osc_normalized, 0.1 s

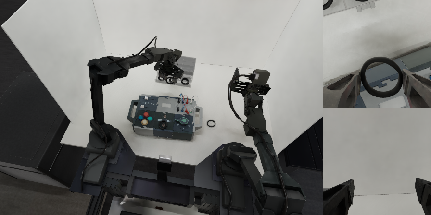R 293 -285 373, 100 4 -3, 4 -100 -6, 67. L 374 42 182, 17 -8 -98, -36 -93 2, 44. Camera -340 -30 976, 55 9 -83, 16 -99 0

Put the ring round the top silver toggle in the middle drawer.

[0.000, 0.000, 0.000, 0.000, 0.000, 0.000, -1.00, 0.079, -0.026, -0.023, 0.009, 0.012, 0.003, 0.28]
